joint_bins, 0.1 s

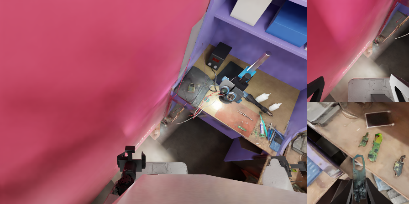R joints 22 -6 -36 72 -52 -4 -34, 166 -688 48, 8 -70 -71, -100 -7 -5, 17. L joints -49 9 -12 -113 9 22 -16, 214 162 161, 65 0 -76, 0 -100 0, 89. Torso joints -30. Base. Camera 162 60 992, 38 0 -92, 1 -100 0

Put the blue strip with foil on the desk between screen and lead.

125 128 125 125 127 131 123 38 128 128 128 128 128 128 128 252 128 128 128 128
